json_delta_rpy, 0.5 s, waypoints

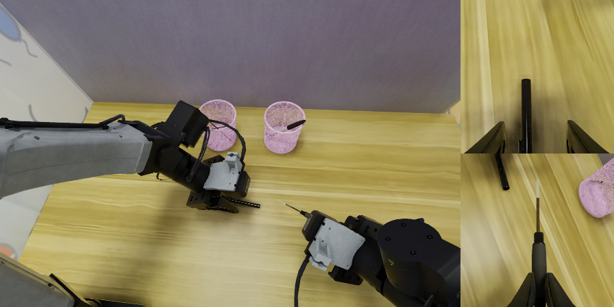R 191 -129 81, 63 46 -63, 78 -38 50, 9. L 241 34 40, -13 -69 -71, -99 16 3, 44. Camera 59 -5 550, 49 10 -86, 10 -99 -6

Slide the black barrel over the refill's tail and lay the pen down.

{"right": {"position": {"x": 0.1, "y": 0.1, "z": 0.2}, "grip": 0.04}, "left": {"position": {"x": 0.7, "y": -9.4, "z": -33.4}, "rotation": {"roll": -0.2, "pitch": 0.9, "yaw": 1.9}, "grip": 0.46}}
